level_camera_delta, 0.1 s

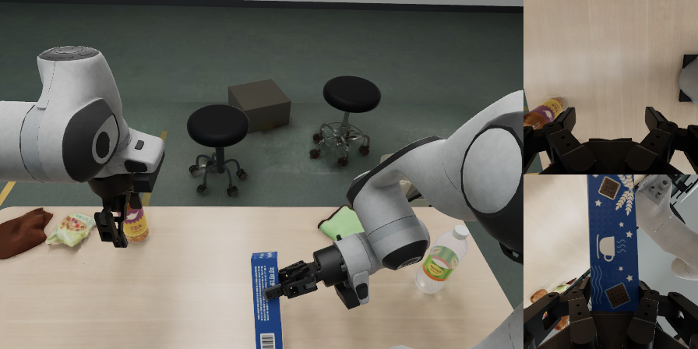R 39 675 379, -93 25 -26, 2 -68 -73, 49. L -227 537 428, 1 100 -2, -3 -2 -100, 85. Camera 839, 2 69 73, 100 -3 0

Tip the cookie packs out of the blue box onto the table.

R496493506503502503500 L500500500
